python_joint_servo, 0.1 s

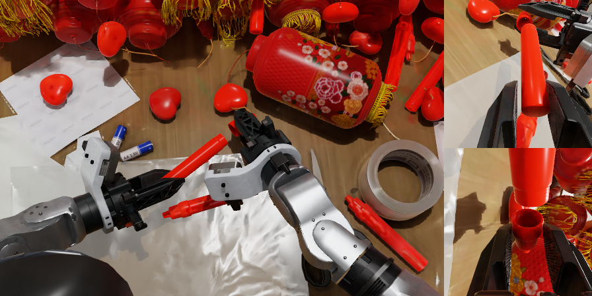R joints -2 -56 19 -30 -42 19 23, 304 -167 51, 84 26 -48, 46 16 88, 24. L joints -25 28 -26 -18 -69 47 -8, 241 -61 61, 28 -92 -28, -67 -40 63, 20. Camera 42 -97 751, 31 -5 -95, -18 -98 -1
right.servo_j([-0.036, -0.976, 0.338, -0.531, -0.726, 0.331, 0.404])
right.gripper.move(0.024)
left.servo_j([-0.433, 0.489, -0.445, -0.308, -1.196, 0.823, -0.136])
left.gripper.move(0.020)

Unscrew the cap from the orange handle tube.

right.servo_j([-0.096, -1.041, 0.350, -0.537, -0.709, 0.322, 0.546])
right.gripper.move(0.000)
left.servo_j([-0.265, 0.618, -0.373, -0.478, -1.147, 0.706, -0.248])
left.gripper.move(0.000)
